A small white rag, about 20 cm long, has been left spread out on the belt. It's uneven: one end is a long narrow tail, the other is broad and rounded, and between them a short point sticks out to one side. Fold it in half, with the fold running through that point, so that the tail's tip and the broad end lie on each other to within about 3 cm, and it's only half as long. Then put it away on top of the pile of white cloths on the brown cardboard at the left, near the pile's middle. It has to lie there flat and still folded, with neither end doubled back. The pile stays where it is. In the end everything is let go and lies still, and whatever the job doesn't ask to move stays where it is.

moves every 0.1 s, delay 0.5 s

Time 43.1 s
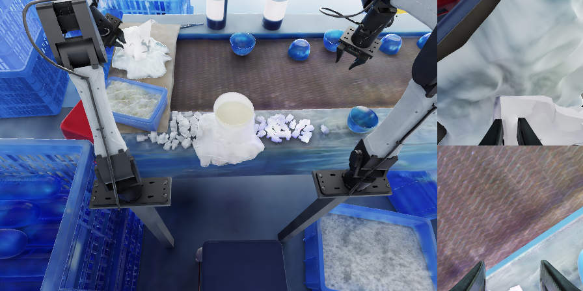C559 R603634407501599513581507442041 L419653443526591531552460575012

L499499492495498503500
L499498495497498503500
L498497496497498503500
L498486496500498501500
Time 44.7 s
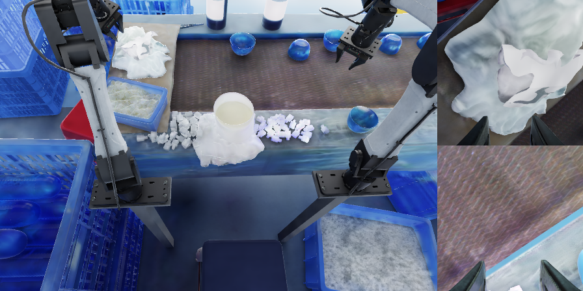C559 R603634407501599513581507442041 L421632435516594529554467577033

L501489497
L501488498
L500487500504499501500
L500489500503500501500
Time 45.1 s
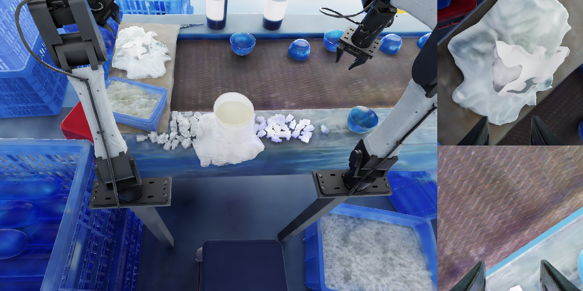C559 R603634407501599513581507442041 L421628434514594531554466577033

L500495501
L500501502
L500503503
L500503502
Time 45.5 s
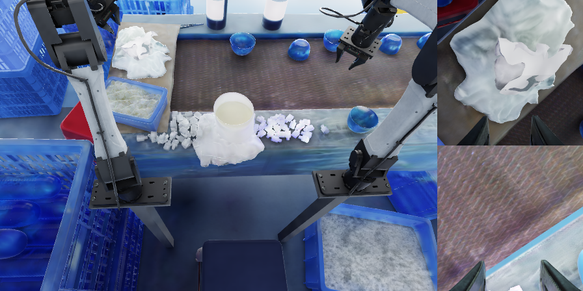C559 R603634407501599513581507442041 L421627433514594532554466577033

L500503502
L500503502
L500503501
L500503501
